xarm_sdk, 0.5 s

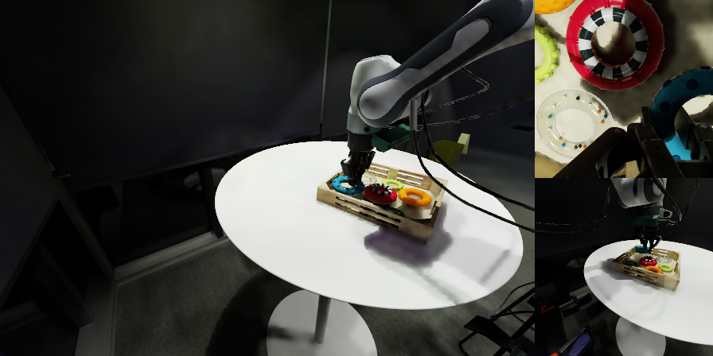R 669 24 53, 0 -3 -100, -7 100 -3, 29. Camera 279 552 403, 77 -42 -48, -49 -87 -4
arm.set_servo_cartesian([668.9, 23.7, 53.1, -178.4, -0.2, -175.8])
arm.set_gripper_position(275)

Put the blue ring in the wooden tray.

arm.set_servo_cartesian([672.7, 25.5, 34.2, -180.1, 0.0, -174.8])
arm.set_gripper_position(0)
